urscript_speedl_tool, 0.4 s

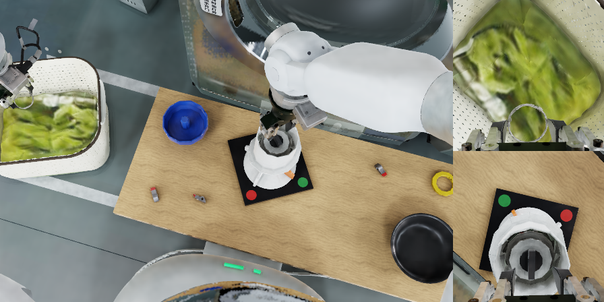R 110 910 348, 0 100 -1, -87 0 -49, 41. L -496 1018 480, -13 99 11, -60 1 -80, 46. Camera 1264, 0 95 32, 100 0 0

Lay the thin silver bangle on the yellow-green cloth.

speedl(in_tool([0.000, 0.000, -0.001, 0.00, 0.00, 0.00]), a=5) # right
rq_move(151) # right
speedl(in_tool([0.015, 0.009, 0.140, -0.01, 0.00, 0.00]), a=5) # left
rq_move(149) # left
